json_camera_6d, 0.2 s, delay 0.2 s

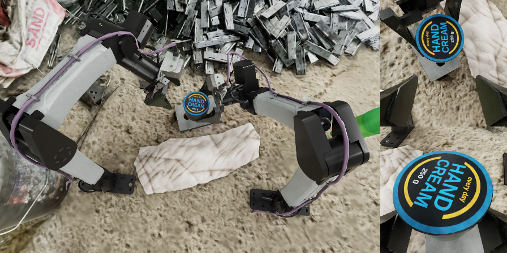R 25 -63 663, -97 23 11, -18 -93 33, 84. L -52 -101 578, 76 42 49, -26 90 -36, 87. Camera 718, -3 -28 -96
{"right": {"position": [0.025, -0.063, 0.663], "rotation": [-0.176, -0.301, -0.937, -0.185, -0.925, 0.331], "gripper": 0.084}, "left": {"position": [-0.052, -0.101, 0.578], "rotation": [0.590, -0.143, -0.795, -0.263, 0.897, -0.357], "gripper": 0.087}}

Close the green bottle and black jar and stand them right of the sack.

{"right": {"position": [0.091, -0.078, 0.667], "rotation": [-0.167, -0.307, -0.937, 0.000, -0.950, 0.311], "gripper": 0.073}, "left": {"position": [-0.044, -0.117, 0.568], "rotation": [0.552, -0.091, -0.829, -0.260, 0.926, -0.274], "gripper": 0.087}}
